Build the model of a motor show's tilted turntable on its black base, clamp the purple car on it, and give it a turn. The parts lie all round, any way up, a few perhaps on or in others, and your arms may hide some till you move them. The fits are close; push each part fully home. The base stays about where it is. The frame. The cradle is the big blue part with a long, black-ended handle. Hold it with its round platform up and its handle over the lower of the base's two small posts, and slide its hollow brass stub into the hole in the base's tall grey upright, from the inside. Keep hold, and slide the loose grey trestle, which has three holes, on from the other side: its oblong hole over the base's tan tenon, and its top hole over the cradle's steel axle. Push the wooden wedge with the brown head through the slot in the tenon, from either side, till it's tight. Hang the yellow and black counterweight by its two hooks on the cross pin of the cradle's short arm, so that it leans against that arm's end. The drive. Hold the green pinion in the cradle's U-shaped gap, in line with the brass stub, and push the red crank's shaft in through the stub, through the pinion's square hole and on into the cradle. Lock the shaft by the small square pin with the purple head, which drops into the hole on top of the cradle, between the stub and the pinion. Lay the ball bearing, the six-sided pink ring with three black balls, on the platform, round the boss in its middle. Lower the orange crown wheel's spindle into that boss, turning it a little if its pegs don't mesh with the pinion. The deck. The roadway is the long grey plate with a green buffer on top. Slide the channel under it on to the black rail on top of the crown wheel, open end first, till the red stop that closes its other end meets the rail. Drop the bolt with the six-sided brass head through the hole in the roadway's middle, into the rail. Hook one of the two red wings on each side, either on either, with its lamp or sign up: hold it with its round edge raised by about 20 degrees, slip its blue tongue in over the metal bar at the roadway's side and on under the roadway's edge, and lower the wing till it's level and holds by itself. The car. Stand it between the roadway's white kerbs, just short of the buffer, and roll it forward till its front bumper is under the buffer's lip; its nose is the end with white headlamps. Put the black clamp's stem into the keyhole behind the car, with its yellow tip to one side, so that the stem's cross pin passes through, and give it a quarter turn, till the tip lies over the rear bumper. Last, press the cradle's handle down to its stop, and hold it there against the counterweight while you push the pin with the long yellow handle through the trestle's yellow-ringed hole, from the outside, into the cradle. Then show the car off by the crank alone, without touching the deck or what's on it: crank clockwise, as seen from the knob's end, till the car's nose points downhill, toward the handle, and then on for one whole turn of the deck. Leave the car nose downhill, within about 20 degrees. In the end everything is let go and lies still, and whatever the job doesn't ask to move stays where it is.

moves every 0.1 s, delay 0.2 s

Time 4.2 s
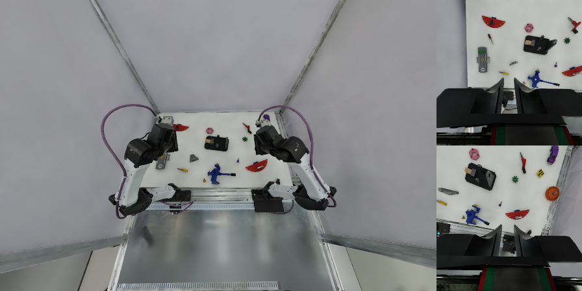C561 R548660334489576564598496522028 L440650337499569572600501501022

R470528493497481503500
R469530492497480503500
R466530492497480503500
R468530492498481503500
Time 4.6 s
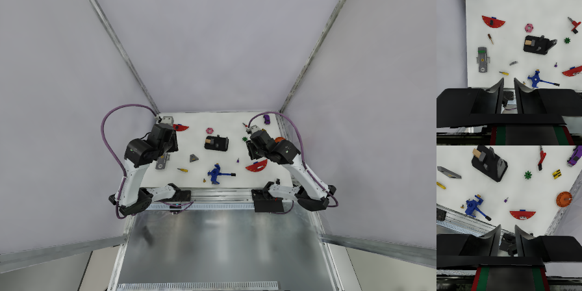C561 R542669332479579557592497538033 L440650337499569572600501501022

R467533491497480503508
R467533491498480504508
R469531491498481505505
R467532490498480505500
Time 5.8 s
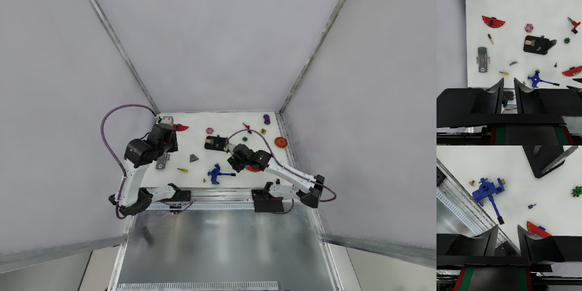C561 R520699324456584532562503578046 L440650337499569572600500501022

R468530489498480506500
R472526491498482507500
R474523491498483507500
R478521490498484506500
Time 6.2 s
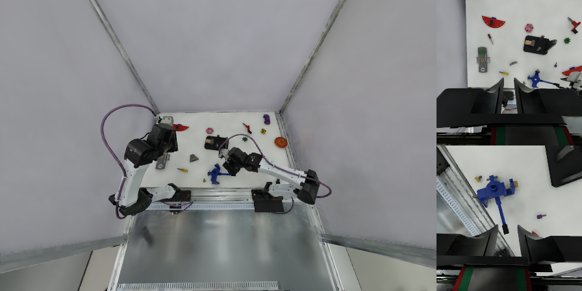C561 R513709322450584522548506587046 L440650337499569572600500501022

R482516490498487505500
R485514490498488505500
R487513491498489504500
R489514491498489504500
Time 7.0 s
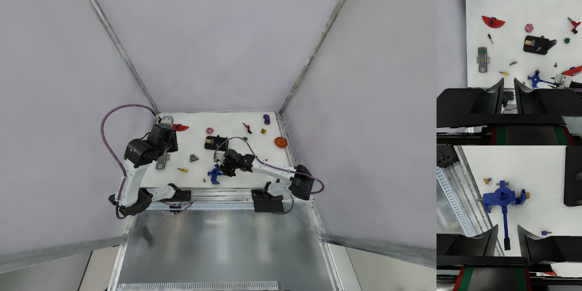C561 R505716321443581512532508594046 L440650337499569572600500501022

R496509491497493503500
R497507491497495502500
R499507491497496502500
R499507492497496502500
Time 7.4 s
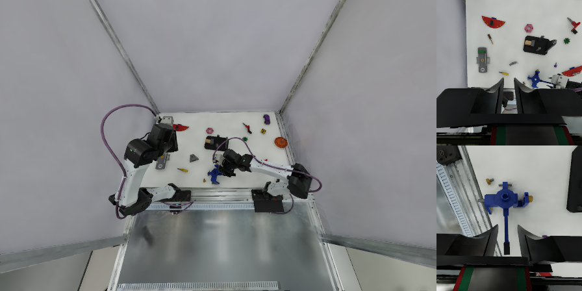C561 R504718320442581509527509596046 L440650337499569572600500501022

R499507492497496502500
R500506493497497501500
R499502495
R499501498
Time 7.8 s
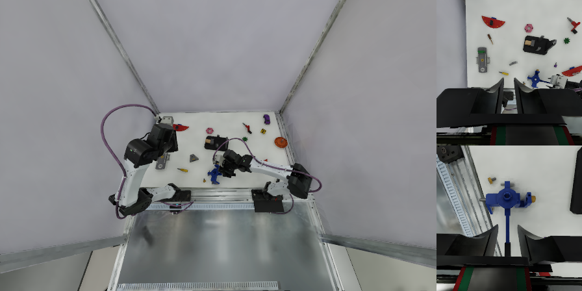C561 R504719319441580506525511596046 L440650337499569572600500501022

hold
hold
hold
hold
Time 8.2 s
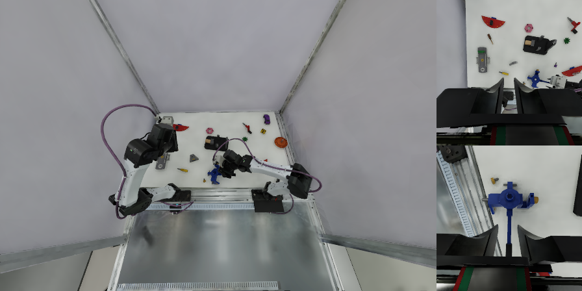C561 R503719318440580504523512597046 L440650337499569572600500501022

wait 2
R497505502
R492510503501500500500
R490514504
R489514504
R490507503
R490503504503501502500
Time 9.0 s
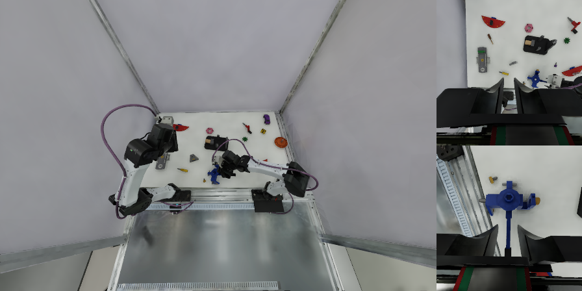C561 R502723318441581503523513596046 L440650337499569572600500501022

R491502504503502502500
R493503503502502501500
R494505503
R494506503
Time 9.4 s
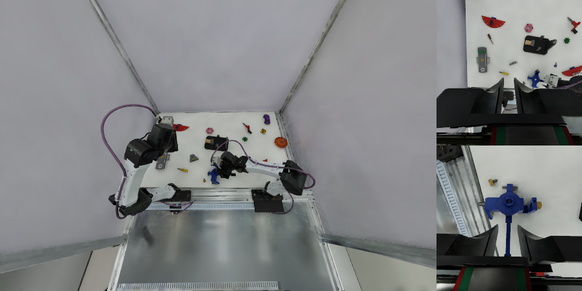C561 R499725319440580503522512597046 L440650337499569572600500501022

R494505503
R495504503
R496502503501503500500
R496502503501503500500
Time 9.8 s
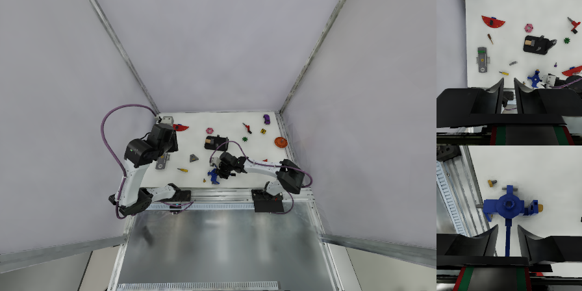C561 R498727319440580503521512597046 L440650337499569572600500501022

R496502502501503500500
R497501502501503500500
R498500502501503500500
R499500502500503500486
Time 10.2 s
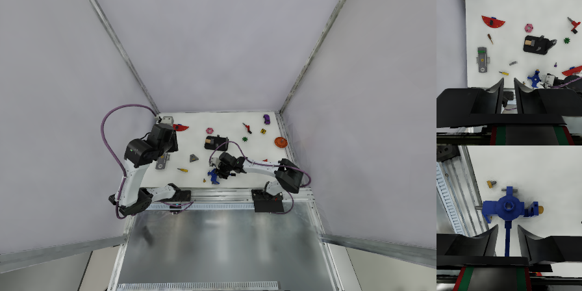C561 R497728319440580504521511597046 L440650337499569572600500501022

R499500502500503500486
R499500502500503500490
hold
hold
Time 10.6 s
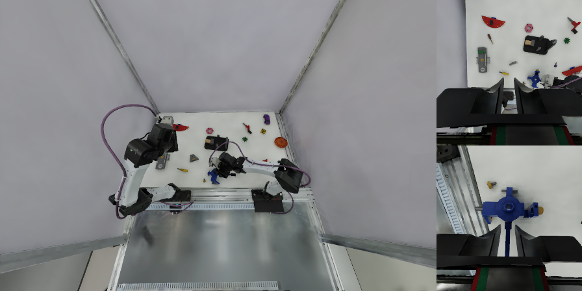C561 R497728319440580504521511597033 L440650337499569572600500501022

hold
R500500500500501499468
R500500500500500500468
R500500500500500500480
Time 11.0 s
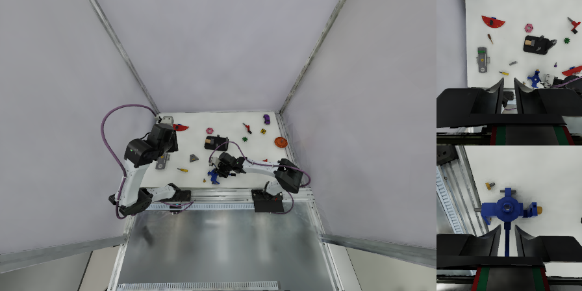C561 R497728320440580505524511597027 L440650337499569572600500501022

R500500500500500500486
R500500500500500500486
R500500500500500500486
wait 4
R500490500
R500480500
R498465505501504499490
R496451511502507499490
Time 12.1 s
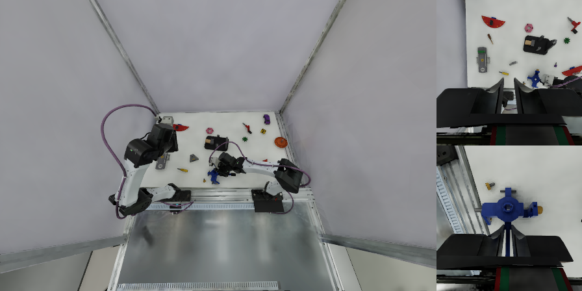C561 R497728320440580506524511596016 L440650337499569572600500501022

R491448522505514499490
R486449532508520501490
R486459537509524500490
R488469539509527499490
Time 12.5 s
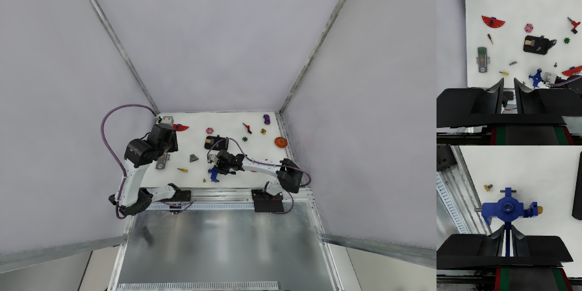C561 R496721323445583510531509594016 L440650337499569572600500501022

R488477541509528499490
R489480542510529500490
R488478543512529502490
R486475544513530504490
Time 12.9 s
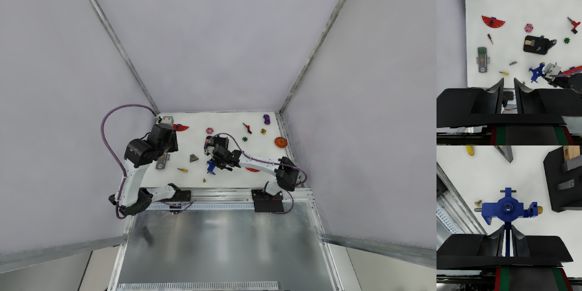C561 R493716332453584528552501585016 L440650337499569572600500501022

R485474545514530505490
R485474546515530506490
R486475547516530507490
R488476547517529507490
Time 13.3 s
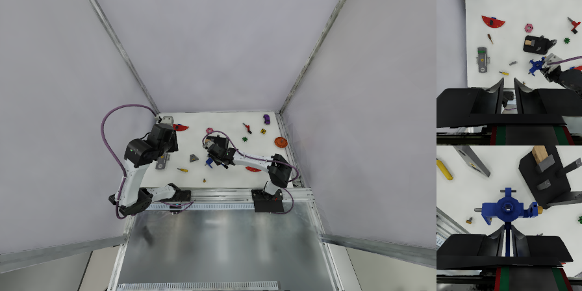C561 R491715342464582545572493569016 L440650337499569572600500501022

R487475547518529508490
R486474548520529510490
R485472550522529511490
R485472550523529512490
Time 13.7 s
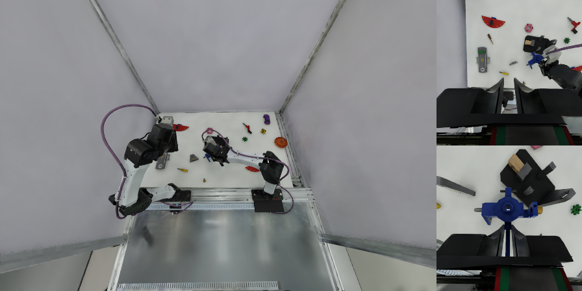C561 R488717353479576561588486546016 L440650337499569572600500501022

R486472550523529512490
R488472550524529513490
R491474550525529513490
R494475550526529513490
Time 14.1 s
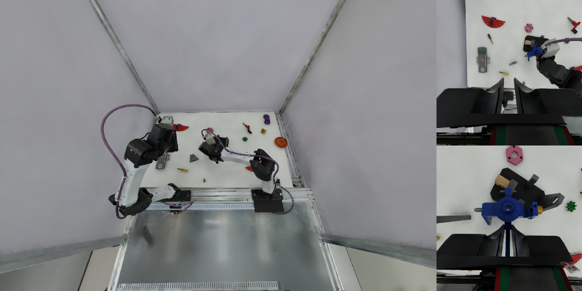C561 R486718362490568573595485527016 L440650337499569572600500501022

R497478549526528513490
R498479553526527514490
R502477553525525514490
R507475550524522513490
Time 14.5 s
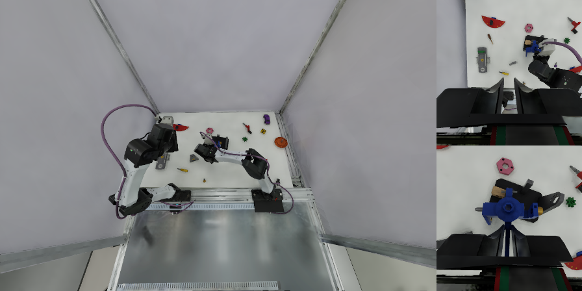C561 R482721367501559581599486509016 L440650337499569572600500501022

R511473546522519512490
R514475542520517510490
R517477540518516509490
R518478538517515507490
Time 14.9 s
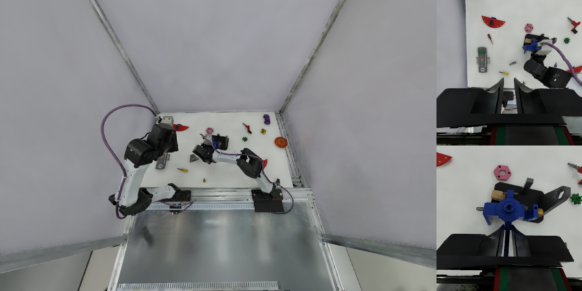C561 R481724371506553585600491499017 L440650337499569572600500501022

R520480536515514506490
R523482534514513505490
R525484532513513504490
R525484531512512503490
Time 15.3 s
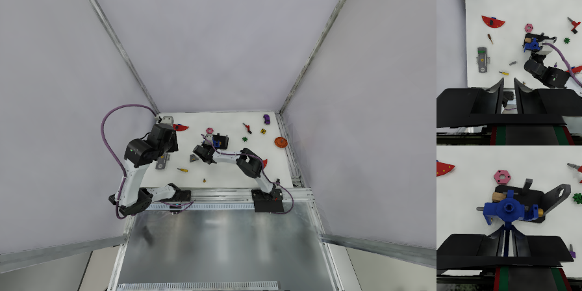C561 R480724372506549587600496496017 L440650337499569572600500501022

R525484529510512502490
R525484528509511501490
R525484527508511501490
R525484527508511500490
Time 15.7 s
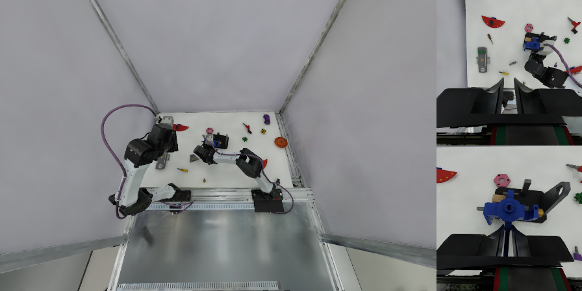C561 R480724373506546589600499494017 L440650337499569572600500501022

R525484527508511500490
R525484527507511500490
R525484527507511500490
R525484527507511500490
R525483527507510500490
R525484527507510500490
R525484527507511500490
R525484527507511500490
R525484527507511500490
R500500500500500500490
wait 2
R502499502
R501498499
R501497495
R500495492
R501493490
R501487487
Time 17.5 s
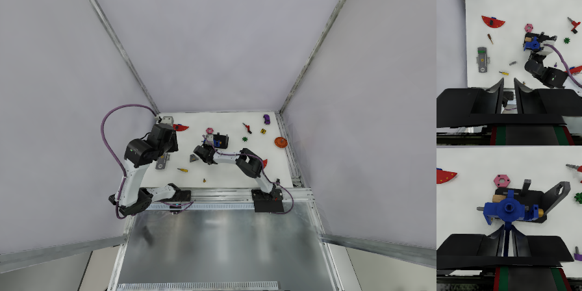C561 R480724373506545589600499494017 L440650337499569572600500501022

R501481484
R501475483
R501466485
R505455487503502502490
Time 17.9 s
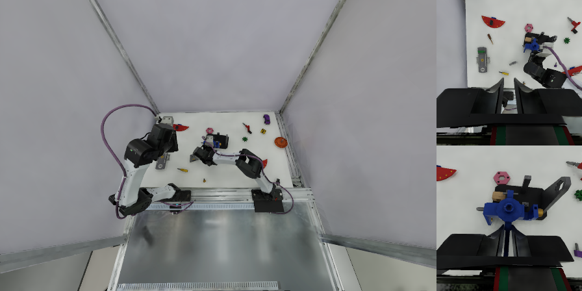C561 R480725370506547588600498494017 L440650337499569572600500501022

R510447486503502503490
R521444483504502504490
R531443482505502505490
R537451482505503504490
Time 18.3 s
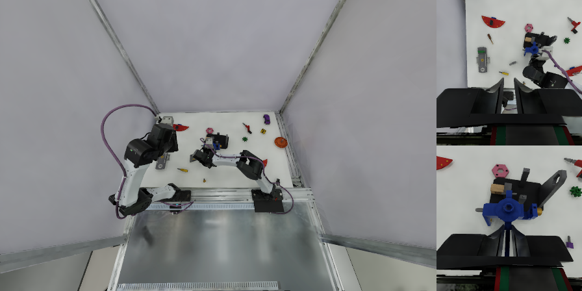C561 R481723365507549587600495495016 L440650337499569572600500501022

R542460482505503502490 L506500507498501501500
R542466483505503501490 L512500514496502501500
R544470483505502501490 L517499518495503500500
R545469485505502501490 L523504524494504500505
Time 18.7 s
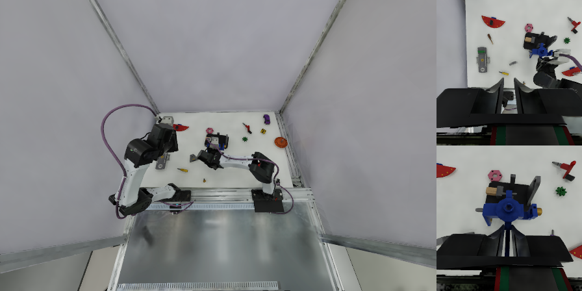C561 R491715359506549587600498495016 L440650337499570572600500501022

R544468486506502502490 L526509525494504500505
R543469486506503502490 L528512526495504499500
R542473487505503501490 L529511527497503498505
R540476488505503501490 L531512529498503497505
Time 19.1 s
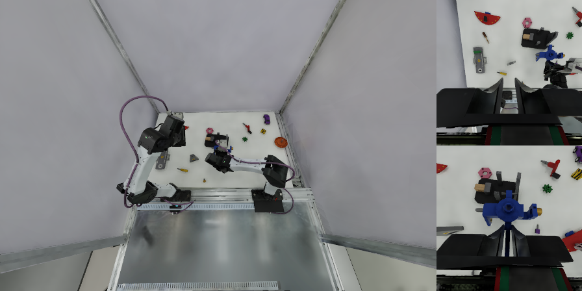C561 R504711353506549587600498495016 L448655345498576565600504498026

R539478489505502500490 L532514530498503497500
R529481493505502500490 L525507521499502496500
R519483498505502500490 L524509520499502496500
R510485501504502499490 L525512520499502496500
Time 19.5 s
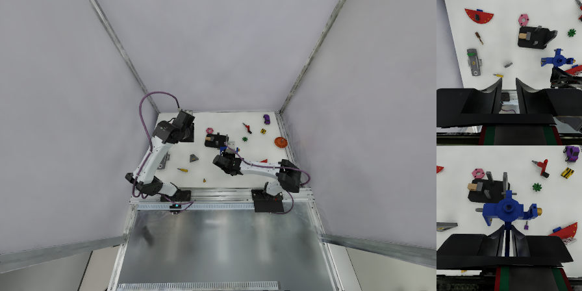C561 R514708349505549587600499495016 L456662353499580560600505495030

R508488502504502498490 L529517524498502497500
R508488502504502498490 L524514519499502497500
R508488502504502498490 L524518519498502498508
R507487503504502499490 L524519519498501497508
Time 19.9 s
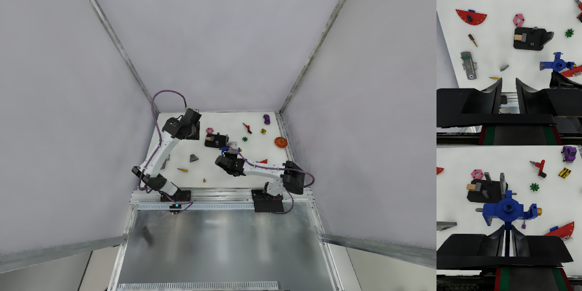C561 R516707348505549587600500495016 L463667359501582557600504493030

R506488503504502499490 L527525521497501498506
R505490503504502499490 L522523517496501498500
R503493503503502499490 L523526516496501498500
R501496502 L522526515496501498500
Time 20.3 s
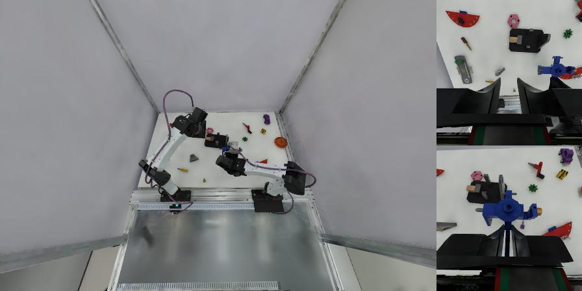C561 R517705348506547588600500493016 L470675366502584554599504491038

R499498501 L525530517496501498500
R498498501 L520526513496501499500
R497499501 L521529513495500498507
R497499501 L521530513495500498507
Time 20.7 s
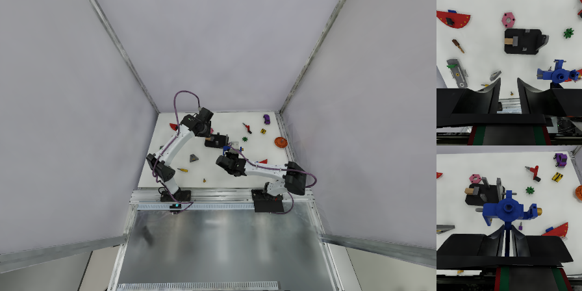C561 R518705348508545589600499492016 L475682370503585552599503489038

R497499500 L524534516495500498505
R497499501 L519528512496500498500
R497499501 L519529511496501498500
R498500500 L519527511496501498500
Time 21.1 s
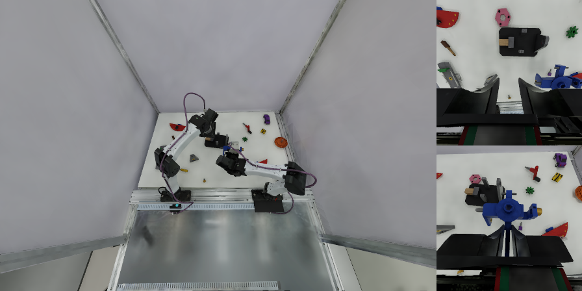C561 R518704348508545589600499492016 L481691374503588547599504488044

L522534512496501498500
L517530509495501499500
L518531508495501498500
L516528507496500498500
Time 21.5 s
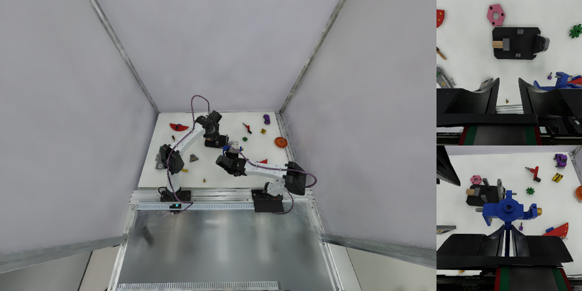C561 R518704348507545589600499492016 L485701377503590543599503486044

L516528508497500497500
L515529507496500498500
L511526504496500498500
L508523501496500499500
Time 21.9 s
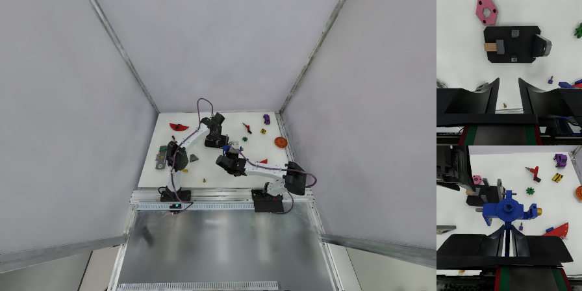C561 R518704348507545589600499492016 L489710380504592540599502485044

L506519500496500499500
L504517498496500499500
L503517497496500499500
L502516497496500500500
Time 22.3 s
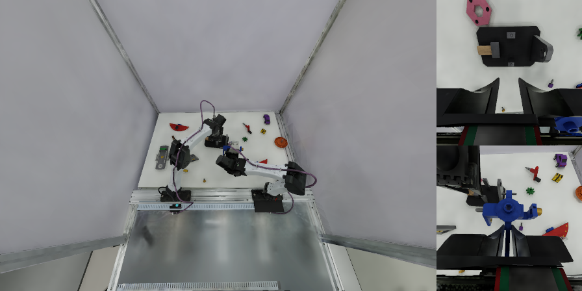C561 R518704348507545589600499492016 L492716381505592538599501484044

L501515497496500500500
L501515498496500500500
L501514497496500500500
L500512497497499500500
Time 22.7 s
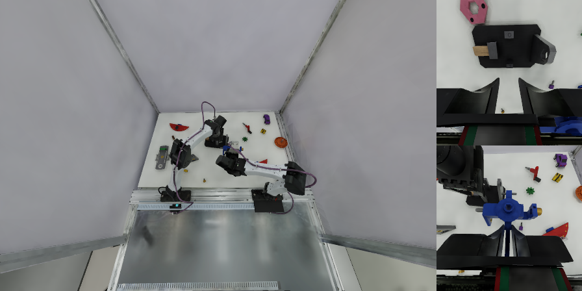C561 R518704348507545589600499492016 L493719381505593536599501484044

L499509497
L498508497
L498506497
L498506497
